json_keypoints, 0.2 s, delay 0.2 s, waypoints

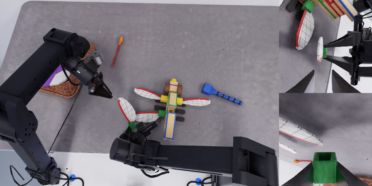R 180 16 68, 71 19 -68, -51 81 -30, 24. L 258 96 173, -38 -67 -63, -73 -20 66, 19. Camera -12 -14 824, 39 1 -92, 3 -100 0
{"right": {"points": [95.8, -6.5, 150.5, 191.5, -1.5, 75.1, 169.2, 33.7, 61.8]}, "left": {"points": [304.5, 177.1, 248.4, 244.3, 92.3, 185.5, 272.5, 100.1, 160.0]}}

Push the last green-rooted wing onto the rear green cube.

{"right": {"points": [95.5, -6.0, 150.8, 188.8, 4.3, 74.6, 173.7, 28.3, 65.3]}, "left": {"points": [306.3, 153.2, 232.3, 237.0, 79.2, 165.3, 264.2, 85.7, 140.5]}}
